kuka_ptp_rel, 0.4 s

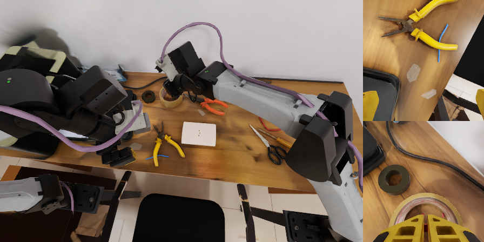R joints 50 143 126 -26 -4 -4, 415 110 95, 42 60 -68, 83 -56 1, 3. L joints -49 79 67 -65 4 16, 174 182 152, 10 -23 -97, -91 -42 1, 94. Camera 54 -3 552, 42 9 -90, 11 -99 -5

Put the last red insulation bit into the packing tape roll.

R: PTP_REL {A1 0.78, A2 3.00, A3 0.59, A4 0.04, A5 0.86, A6 0.48}
R: GRIP(0.0)
L: GRIP(94.4)
